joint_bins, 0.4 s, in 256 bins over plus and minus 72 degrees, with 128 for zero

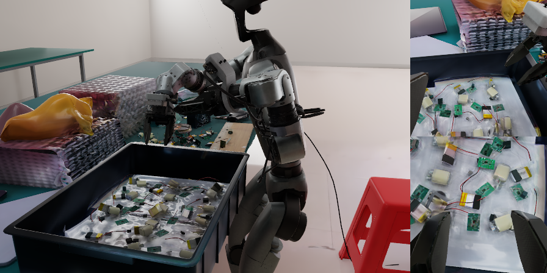R joints -85 0 42 16 20 61 43, 261 176 141, 1 72 -69, 100 -1 1, 42. L joints 7 45 98 -45 -36 85 -82, 156 284 267, 90 -35 -25, -35 -94 2, 82. Camera 17 1053 457, 13 -94 -32, -99 -14 0

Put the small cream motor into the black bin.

171 88 107 77 135 120 131 132 128 128 128 128 128 128 128 255
